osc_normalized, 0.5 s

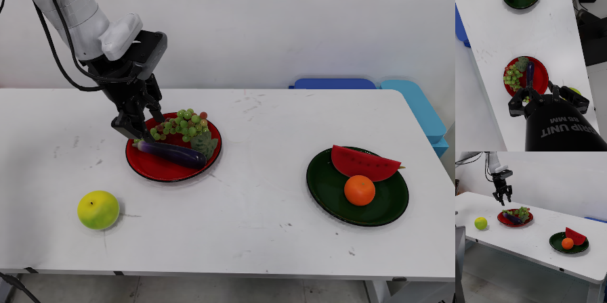R 469 165 166, 17 -17 -97, -97 -20 -14, 49. Camera 134 -190 611, 58 31 -75, 46 -89 -2

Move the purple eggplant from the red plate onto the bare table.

[0.147, 0.125, -0.192, 0.196, 0.030, -0.049, -0.17]
